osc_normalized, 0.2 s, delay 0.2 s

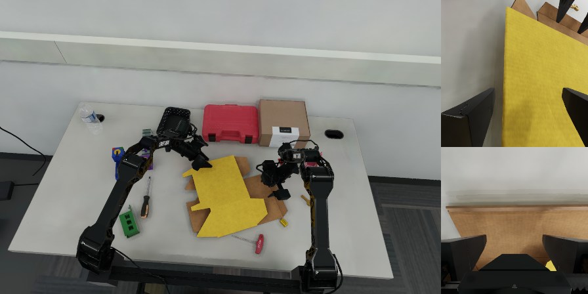R 390 -224 30, -17 39 -90, -93 -38 1, 76. L 468 51 76, -6 -78 -63, -81 -33 48, 61. Camera -138 -41 1136, 55 3 -84, 9 -100 2

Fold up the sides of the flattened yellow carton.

[-0.001, -0.001, -0.015, 0.000, 0.000, 0.000, -0.87, 0.002, -0.026, -0.027, 0.000, -0.003, 0.005, -0.51]
